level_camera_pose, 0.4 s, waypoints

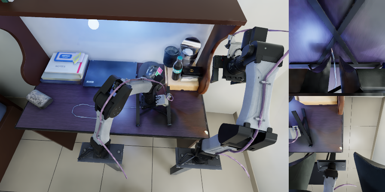R 344 536 403, 1 89 46, 100 2 -6, 87. L 4 841 428, 6 100 0, 1 0 -100, 18. Camera 854, 1 86 52, 100 -1 0
R586634351501589546600502494087 L501710357506600500501500400018

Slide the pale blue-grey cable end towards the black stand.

L501710357506600500501500400000
